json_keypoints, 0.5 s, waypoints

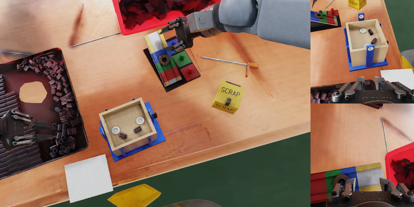R 673 -75 115, 38 50 -78, 90 1 44, 47. L 446 293 171, -3 -64 -77, -100 4 1, 21. Camera 210 80 837, 34 -9 -94, -27 -96 0
{"right": {"points": [626.8, -134.2, 208.9, 642.6, -74.8, 100.5, 702.8, -74.4, 130.4]}, "left": {"points": [450.1, 370.0, 263.3, 425.4, 294.1, 171.5, 466.4, 292.3, 171.1]}}

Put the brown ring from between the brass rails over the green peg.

{"right": {"points": [565.4, -158.9, 194.6, 578.9, -99.4, 85.7, 640.6, -98.9, 115.1]}, "left": {"points": [450.1, 370.1, 263.4, 425.1, 294.1, 171.5, 466.9, 292.3, 171.1]}}
